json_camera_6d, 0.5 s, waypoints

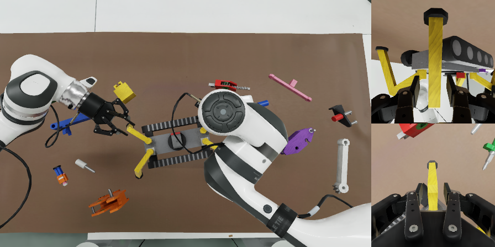R 99 -30 647, 11 -5 99, 81 58 -6, 40. L -201 17 666, 73 54 41, 55 -83 11, 40. Camera 748, 0 -11 -99
{"right": {"position": [0.099, -0.030, 0.647], "rotation": [0.570, -0.816, -0.101, 0.814, 0.577, -0.065], "gripper": 0.040}, "left": {"position": [-0.201, 0.017, 0.666], "rotation": [-0.396, -0.148, 0.906, 0.553, -0.826, 0.107], "gripper": 0.040}}

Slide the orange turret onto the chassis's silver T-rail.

{"right": {"position": [0.096, -0.016, 0.585], "rotation": [0.549, -0.821, -0.153, 0.823, 0.564, -0.073], "gripper": 0.040}, "left": {"position": [-0.245, -0.013, 0.638], "rotation": [-0.447, -0.144, 0.883, 0.528, -0.839, 0.131], "gripper": 0.040}}
